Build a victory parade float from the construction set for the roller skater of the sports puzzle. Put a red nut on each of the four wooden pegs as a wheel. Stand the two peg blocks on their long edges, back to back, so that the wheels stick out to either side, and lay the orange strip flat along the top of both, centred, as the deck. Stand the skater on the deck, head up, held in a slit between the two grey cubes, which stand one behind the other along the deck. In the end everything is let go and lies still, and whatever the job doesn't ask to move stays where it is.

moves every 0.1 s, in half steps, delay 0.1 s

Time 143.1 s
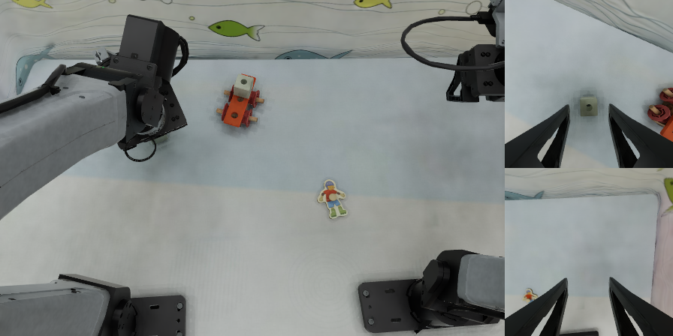C567 R587612327500596528600499503058 L463633324484589543590495544055

R515492501501494503500
R510492502503494503500
R505492504503494503500
R501492503505496504500
R500492504505496504500
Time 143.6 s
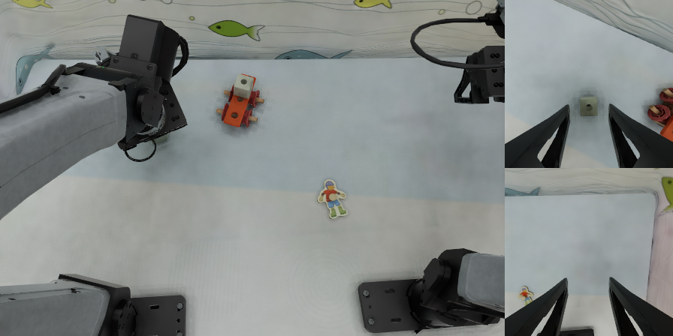C567 R589612327500596527600499505058 L463633324484589543590495544055

R500492504505498504500
R500492504505498504500
R499492504
R499494504
R499496502
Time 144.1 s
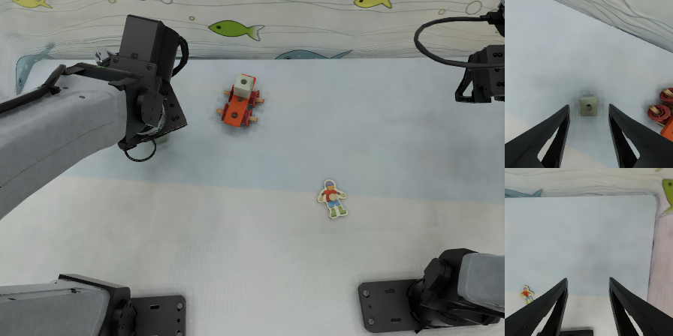C567 R589612327498596528600500506058 L463633324484589543590495544055

hold
hold
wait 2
L502514501497500501500
L502526501493500502500
L501532498491500501500
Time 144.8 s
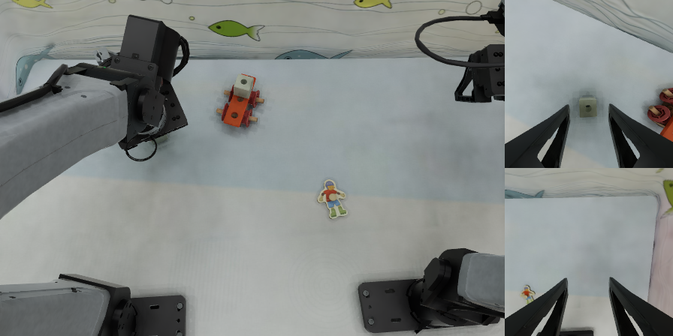C567 R589612327497596528600501507058 L463634324484589543590496543055

L499520497
L500514500
L500514500497498501500
L501520498
L501520498496498500500
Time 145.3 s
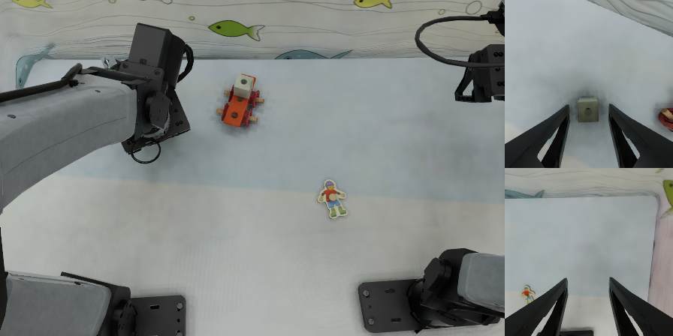C567 R589611327497596529600501506058 L463639324483590540590498543055

L498516499496498500500
L498516499
L497510501
L498504499
hold
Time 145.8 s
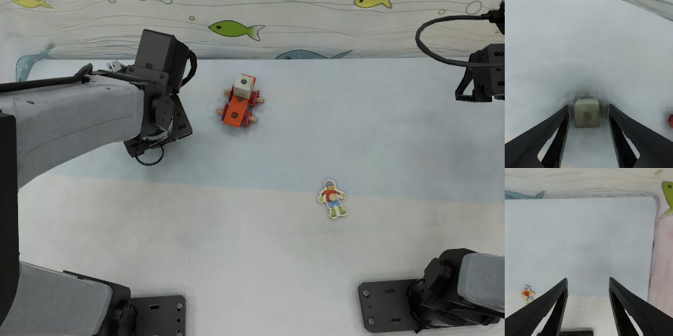C567 R589611327497596529600501506058 L463642324483591538590499544055

hold
hold
L498500499498500499466
L498500499498500499466
L497500501500500500484
L497500501500500500493
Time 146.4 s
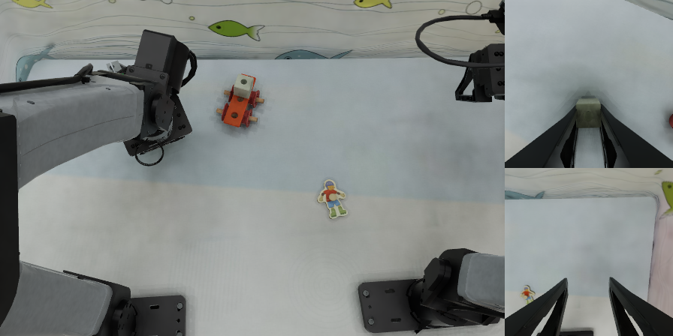C567 R589611327497596529600501506058 L463642324483591537590499544029

L500500500498500499493
L500500500498500499493
L502480501503502499490
L506462500505504498490
L521442506507512498490
L538422518510522497490
L560416533510534497504
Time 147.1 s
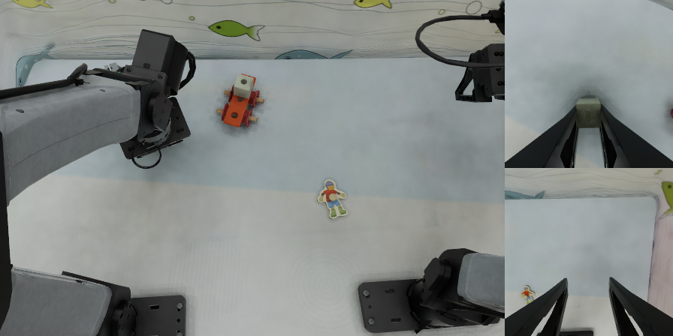C567 R589611327497596529600501506058 L464640321483592534591501542029

L574420536510544497500
L579432534508548496490
L581438528505550498490
L583444529505552498490
L586452528504554500490
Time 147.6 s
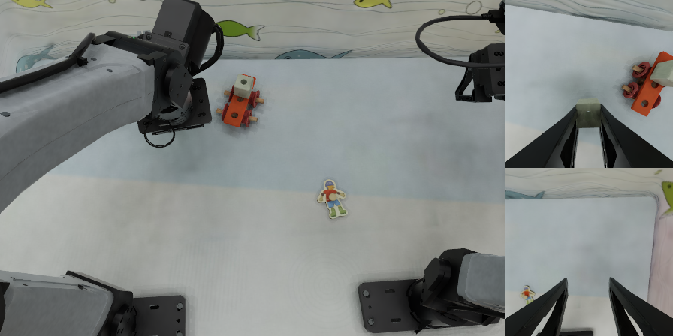C567 R589611327497596529600501506058 L476629325494592538598499518029

L583462523502552501504
L582466520500552500500
L578466520500550500490
L576466520503548499490
L562478517503540499490
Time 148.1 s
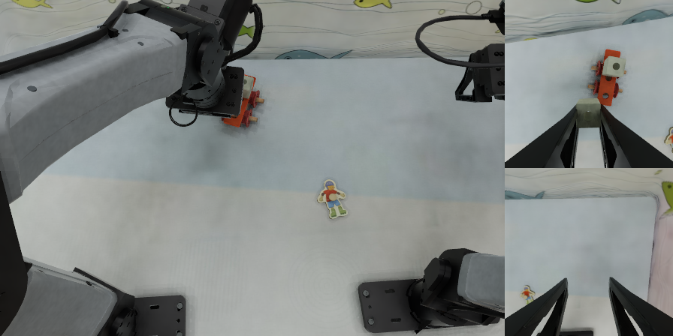C567 R589611327497596529600501506058 L490624328505593536599500487029

L549488516504532500504
L533504514504520500500
L525510514505514498490
L520510514506508496490
L513512505503508497490
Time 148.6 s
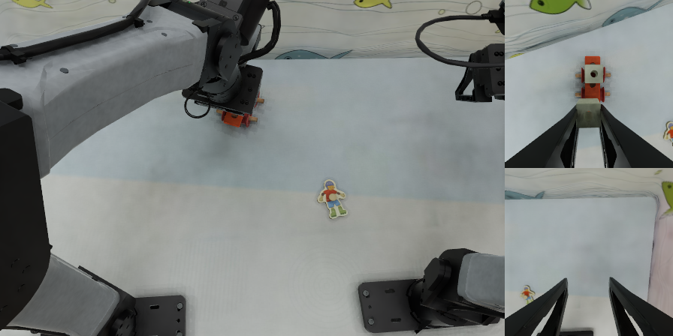C567 R589611327497596529600501506058 L496625331510593537597500474029

L509516499500506500504
L504518500
L504518501502504501490
L501520503
L499520502
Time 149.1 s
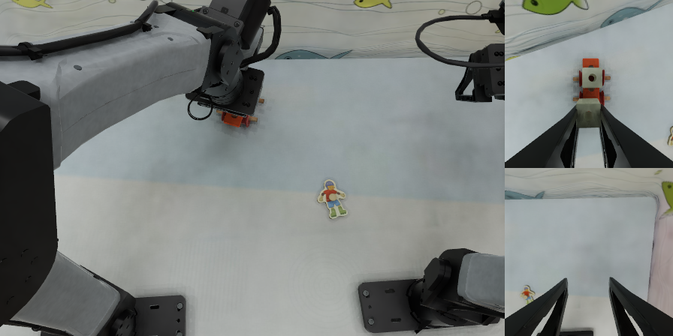C567 R589611327497596529600501506058 L496628332511592538596500473029

L499514502500502500504
L500508500
L502504501502502501490
hold
hold
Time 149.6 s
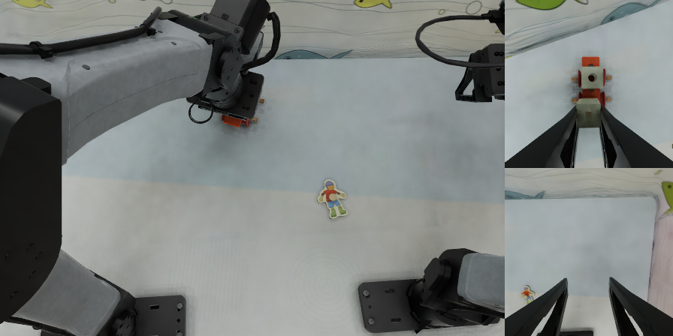C567 R589611327497596529600501506058 L496630332511592538596500473029

L500502500500502500504
hold
L502500501500500500490
L504502501
L507504505501498496490
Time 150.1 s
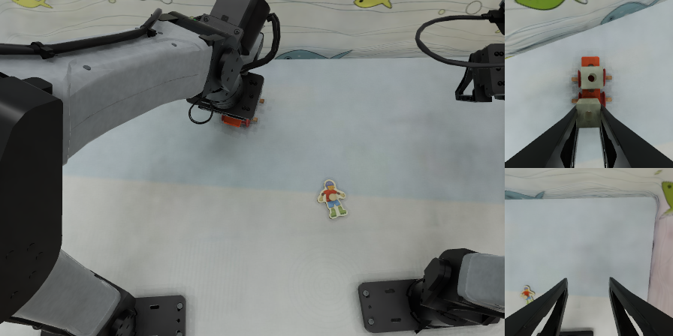C567 R589611327497596529600501506058 L496630332511592538596500472029

L511504506501500496504
L511506504
L510506502500500496490
L512504502
L510502502500500496504
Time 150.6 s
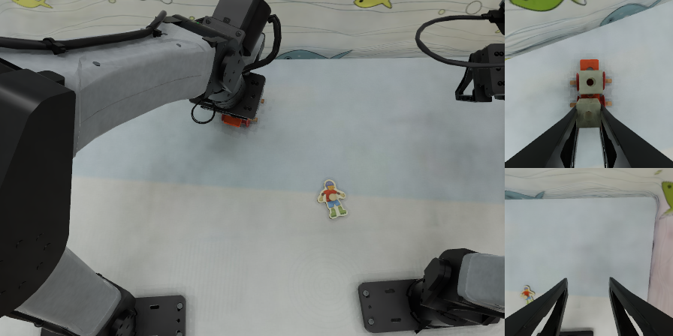C567 R589611327497596529600501506058 L497632334512591539596500472029

L507504498
L507502498499500497490
L506500500
L505500498
L505500498501498498504
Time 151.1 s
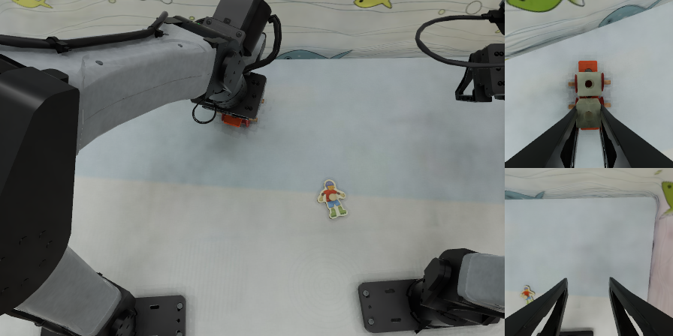C567 R589611327497596529600501506058 L498632334513591539596499471029

L504498500
L505498498500500500490
hold
L502498501500500500504
hold
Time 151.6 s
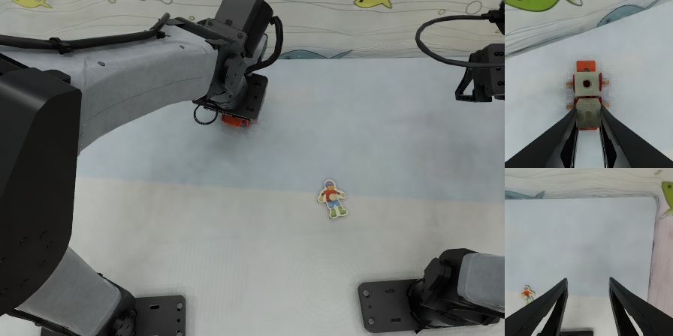C567 R589611327497596529600501506058 L499632334513591539596498471029

L499498502500498500490
L500500500
L500502500500500500490
L500502500500502500531
L500502500499502502531
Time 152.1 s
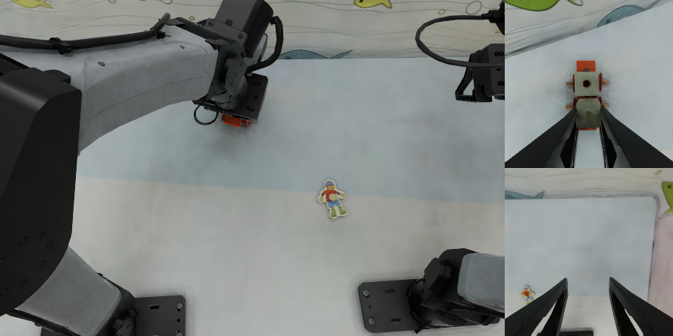C567 R589611327497596529600501506058 L499632334513591539596498472035

L500502500499502502518
hold
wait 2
L500486500503500499500
L500470500505500498500
L502450501511500493500
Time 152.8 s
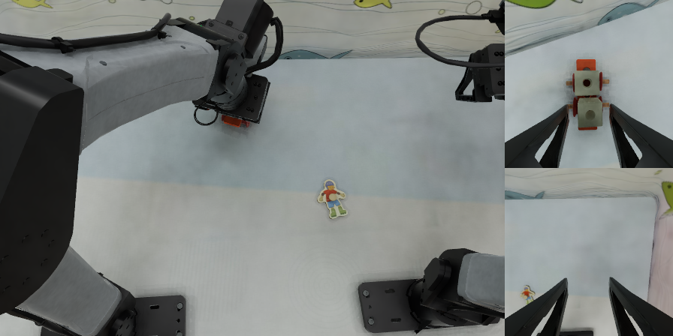C567 R589611327497596529600501506058 L498633333513592538596498472058

L502428505516500491500
L508420501516498491500
L512428496513496494500
L522448491506492496500
L527460491501488496500
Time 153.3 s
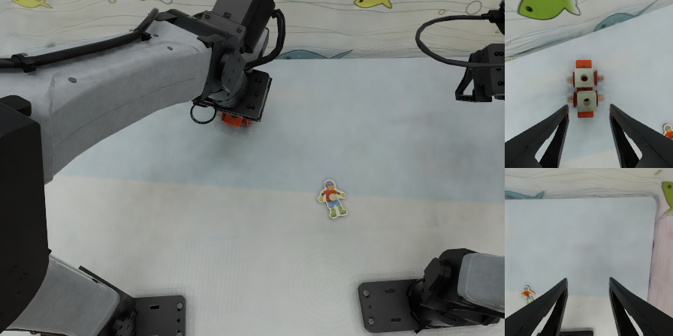C567 R589611327497596529600501506058 L499626330514591539596497471058

L528468489499484497500
L528474489496480499500
L528482489494478500500
L528490489494478500500
L529492485491478501500
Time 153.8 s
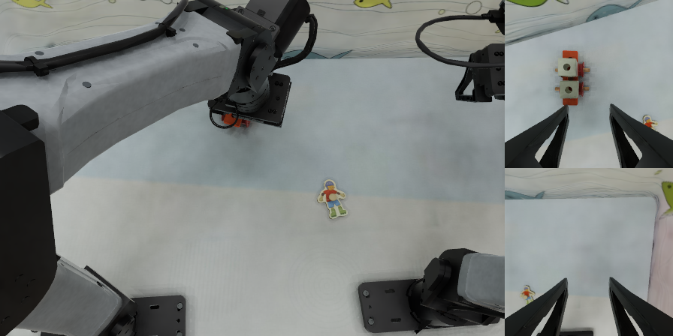C567 R589611327497596529600501506058 L506624325511594533597497477058

L531494480489476500500
L541494475485472499506
L549498467481470499506
L557502461477466498508
L564504455474464495506
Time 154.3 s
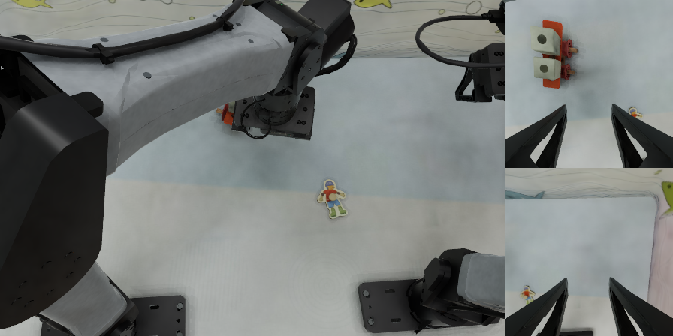C567 R589611327497596529600501506058 L513625316504598520599499488065

L550500468481470493500
L554502465480468490500
L558504458476468491500
L552504464479472492500
L556510459476472491500
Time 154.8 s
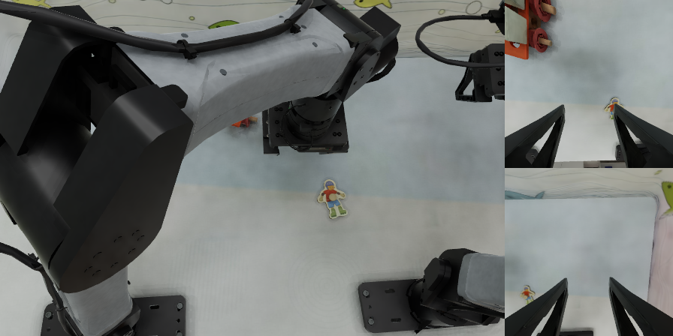C567 R589611327497596529600501506058 L524627307502600504600498505069

L555510456474472490500
L551510459478474492500
L548512462479476492500
L543510469482478491500
L540510474484480492500
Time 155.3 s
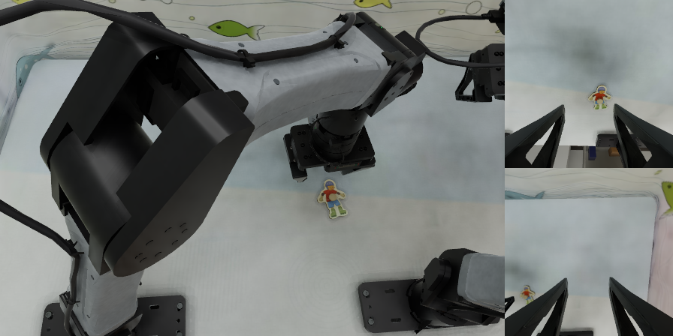C567 R589611327497596529600501506058 L533631299505599490598497518069

L534508478486482493500
L531504486490486492500
L525504490492490493500
L524506494494492493500
L523508496496492494500
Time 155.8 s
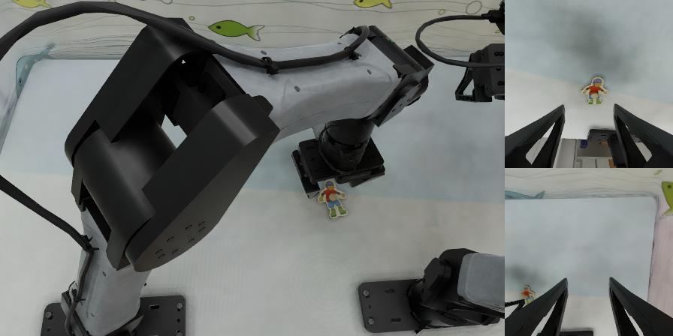C567 R589611327497596529600501506058 L537633295507598482597498526069

L520510497496494494500
L518510496498494495500
L514510497497494497500
L510506495497496497500
L506506496
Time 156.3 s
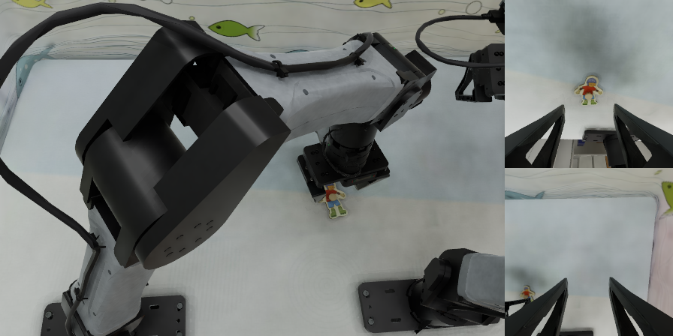C567 R589611327497596529600501506058 L539635294510598481596496528069

L505504498
L503504499
L501504498
L501504498
L501504498
L499504497
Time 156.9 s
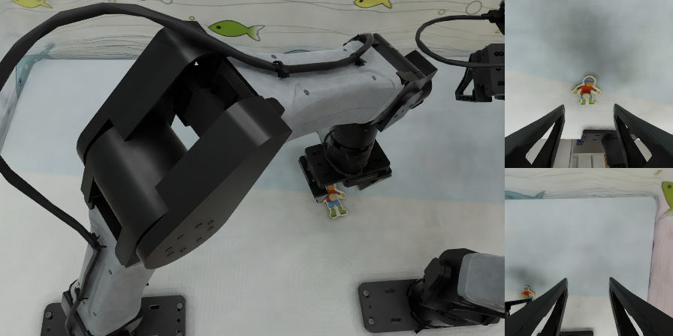C567 R589611327497596529600501506058 L540635294511597480596495528069

L497504497
L496504499
hold
hold
hold
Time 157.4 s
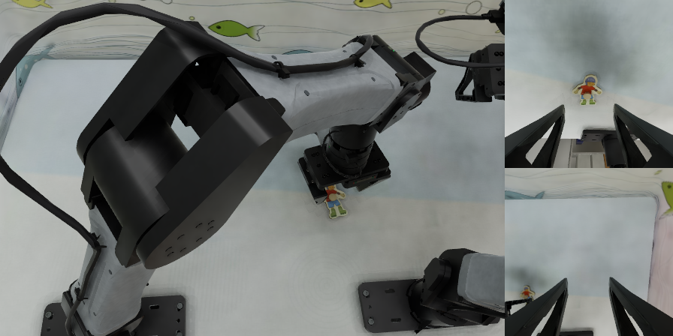C567 R589611327497596529600501506058 L540635294511597480596495529069

L500512500499500502500
L500522500499500504500
L498526499
L496524499498500506500
L498518499
L499516502499500504500
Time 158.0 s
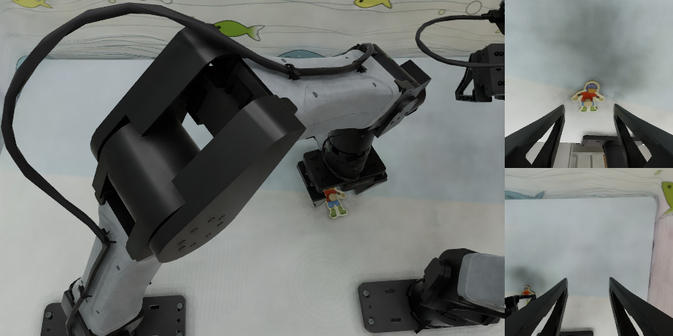C567 R589611327497596529600501506058 L540639293509597478596497529069

L499512502
L499512502
L501510503501502503500
L499506502
L499504502
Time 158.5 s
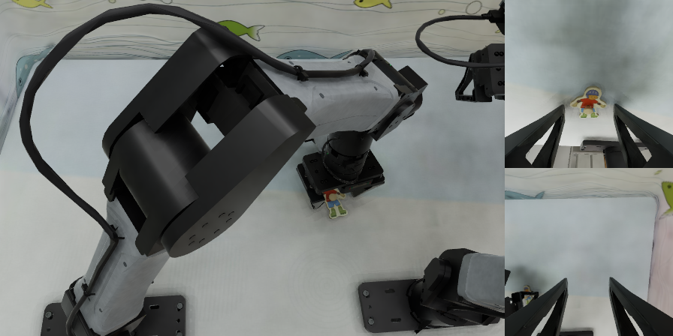C567 R589611327497596529600501506058 L540642293508597477596499529069

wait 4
L503500503
L503500503
L504500501
L504500501
L503500503
hold
hold
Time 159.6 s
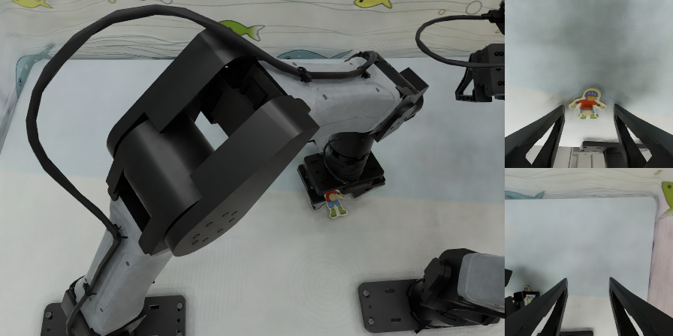C567 R589611327497596529600501506058 L540643293508597477596499529069

hold
hold
L499500502500500500472
L499500502500500500472
L497500501500500500487
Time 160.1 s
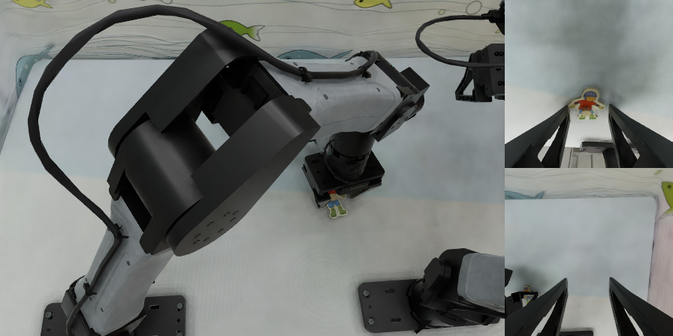C567 R589611327497596529600501506058 L541643294508597478596499529052

L498500499500500500494
L498500499500500500494
L498500499500500500494
L496476499503500499504
L494454498
L483426511516506502500
L481402529532510501500
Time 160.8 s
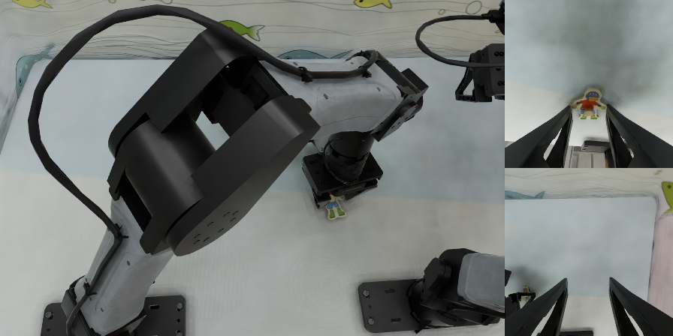C567 R589611327497596529600501506058 L538642293504597477596503529048

L482392549546516496500
L479400556555518497500
L471418555555520501500
L460436551555520506500
L452450548553520507500
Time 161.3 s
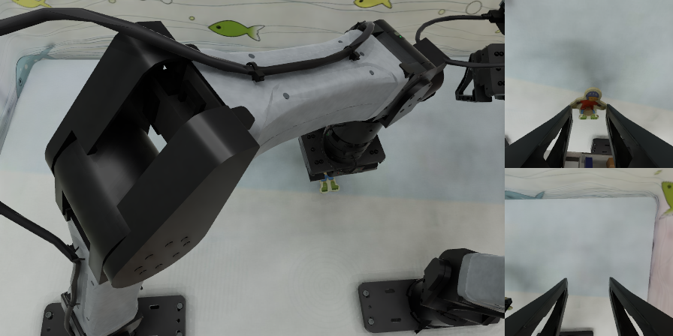C567 R589611327497596529600501506058 L534628301501600503598498519048

L448452547552520509500
L446452546553518507500
L443454549553518507500
L442456547553518507500
L440458546553518507500
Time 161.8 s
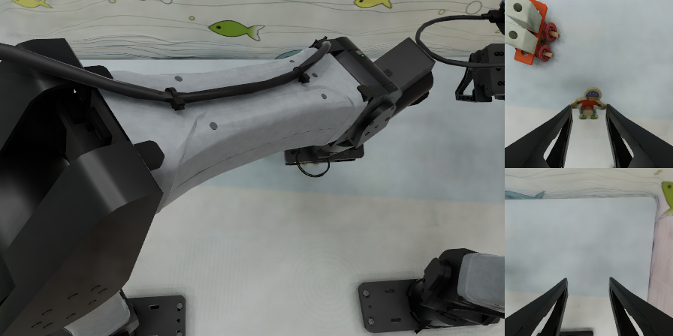C567 R589611327497596529600501506058 L527624310502594535600495506048

L438460545552516509500
L436460546550516508500
L436464546548514507500
L435466542547514507500
L440472535542514507500
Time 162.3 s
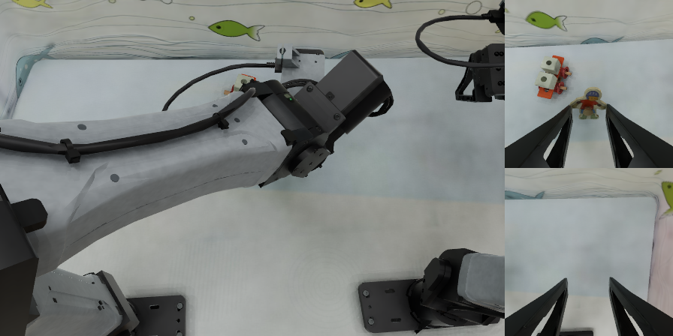C567 R589611327497596529600501506058 L519620319510576564600493493048

L447476527537514510500
L457482518528512510500
L463484514522510508500
L467484513519508505500
L470482512516506502500
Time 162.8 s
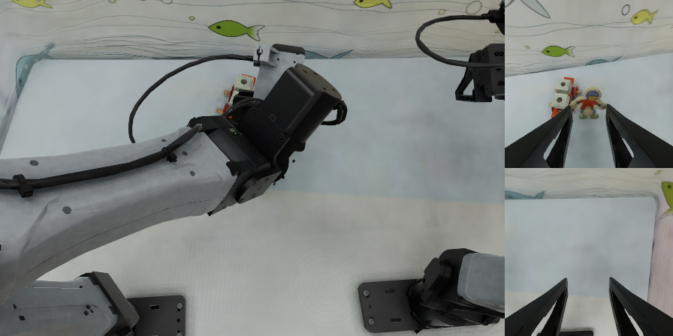C567 R589611327497596529600501506058 L512618325514560579599497484048

L475484510515506501500
L478484507513506499500
L481486506514508497500
L483486504512508496500
L487488501508506496500
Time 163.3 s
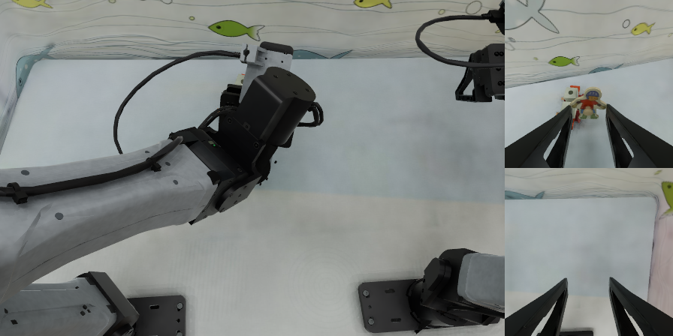C567 R589611327497596529600501506058 L509617328516552584598500482048

L493488497505506498500
L495486496503504497500
L494486498504504495500
L496486499502504494500
L495486496502502494500
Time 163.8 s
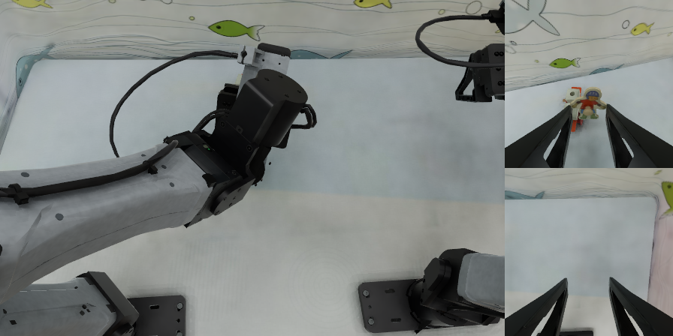C567 R589611327497596529600501506058 L508617329517551585598501480048

L499488497
L499496497
hold
hold
hold
